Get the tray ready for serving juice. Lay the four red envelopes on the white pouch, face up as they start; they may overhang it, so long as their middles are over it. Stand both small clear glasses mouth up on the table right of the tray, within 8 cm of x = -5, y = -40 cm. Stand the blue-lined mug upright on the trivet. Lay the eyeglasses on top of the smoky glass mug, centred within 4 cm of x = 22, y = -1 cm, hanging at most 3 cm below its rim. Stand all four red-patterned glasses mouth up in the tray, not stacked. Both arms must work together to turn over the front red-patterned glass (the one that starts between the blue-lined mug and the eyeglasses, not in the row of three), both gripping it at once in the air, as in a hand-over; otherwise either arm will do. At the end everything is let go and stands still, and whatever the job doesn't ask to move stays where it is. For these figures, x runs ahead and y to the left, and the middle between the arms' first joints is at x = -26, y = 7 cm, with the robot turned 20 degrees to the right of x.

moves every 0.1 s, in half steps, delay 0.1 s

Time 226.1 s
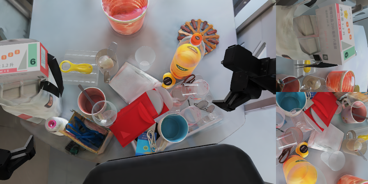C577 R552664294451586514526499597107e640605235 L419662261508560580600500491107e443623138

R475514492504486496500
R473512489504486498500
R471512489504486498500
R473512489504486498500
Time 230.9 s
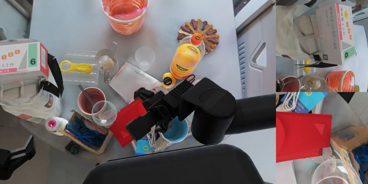C577 R506693277466594499440479578107e605627269 L419662261508560580600500491107e443623138

R494506497500496500500
R490506497
R492506497502496498500
R490504495502494498500
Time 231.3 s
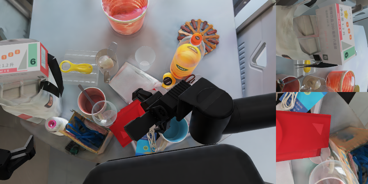C577 R505694277466594499439479576107e604628270 L419662261508560580600500491107e443623138

R492504497
R494502499
hold
hold
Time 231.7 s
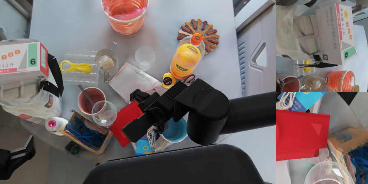C577 R504694276467594499437479575107e602628270 L419662261508560580600500491107e443623138

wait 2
R496512500
R494524499
R494522495
R495522493
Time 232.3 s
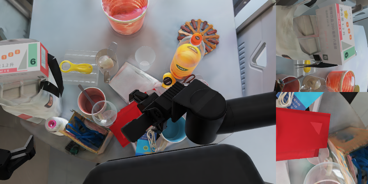C577 R503697276467594499437479575107e601629270 L419662261508560580600500491107e443623138

R492526495
R493530493
R493528493
R493528493
